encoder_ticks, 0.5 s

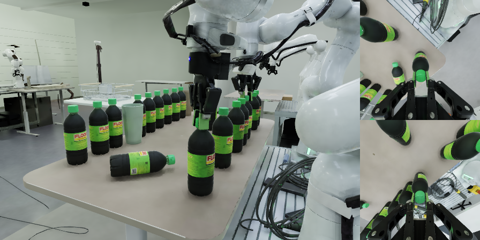R joints 19 -24 24 -137 15 113 80, 292 -97 184, -4 4 -100, -70 -71 0, 31. L joints -30 -56 26 -157 25 104 118, 297 426 182, 2 2 -100, -68 74 0, 31. Camera 98 962 315, 42 -88 -22, -90 -43 1
2269,1773,2317,489,2217,3337,2960,31,1705,1411,2346,267,2327,3227,3390,31

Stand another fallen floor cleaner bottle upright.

2268,1775,2318,498,2214,3326,2962,56,1705,1408,2344,269,2326,3224,3390,56
